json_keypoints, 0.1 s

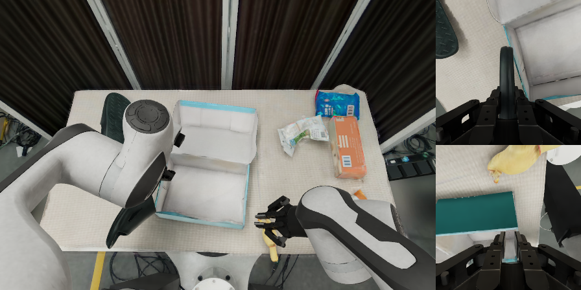R 291 -113 146, 3 66 -75, -99 10 6, 14. L 378 201 216, -2 22 -97, -35 -91 -20, 15. Camera 189 -9 903, 39 5 -92, 11 -99 -1
{"right": {"points": [288.2, -193.0, 236.0, 308.4, -115.1, 145.4, 274.4, -111.6, 147.3]}, "left": {"points": [379.6, 173.7, 333.3, 371.4, 184.6, 212.8, 383.7, 216.6, 220.0]}}

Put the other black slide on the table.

{"right": {"points": [307.3, -246.9, 245.2, 342.1, -183.9, 142.1, 269.4, -168.9, 154.2]}, "left": {"points": [375.7, 227.7, 329.1, 372.6, 252.7, 211.4, 375.7, 271.9, 217.1]}}
